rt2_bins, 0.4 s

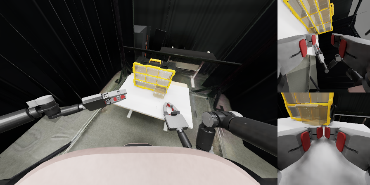R 506 -285 29, 98 5 -20, 5 -100 0, 12. L 459 99 227, 44 -90 -9, -24 -21 95, 61. Base. Camera 78 -1 681, 66 -1 -75, -1 -100 0

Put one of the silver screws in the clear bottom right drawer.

0 133 126 129 128 136 126 226 128 128 128 128 128 128 110 128 128 128
